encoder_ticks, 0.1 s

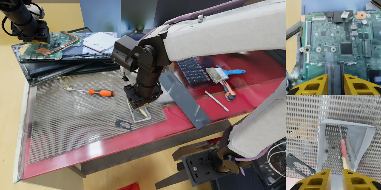R joints 42 97 62 -51 0 27, 226 -136 55, 6 4 -100, 26 -96 -3, 13. L joints -19 137 127 -54 -9 -14, 544 178 101, 45 0 -89, -5 -100 -3, 18. Camera -21 -29 463, 55 -25 -79, -26 -96 13
2524,3154,2757,1466,2049,2351,13,1830,3610,3492,1433,1946,1894,18

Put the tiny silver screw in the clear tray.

2487,3059,2747,1452,2041,2324,18,1839,3649,3530,1451,1954,1875,0
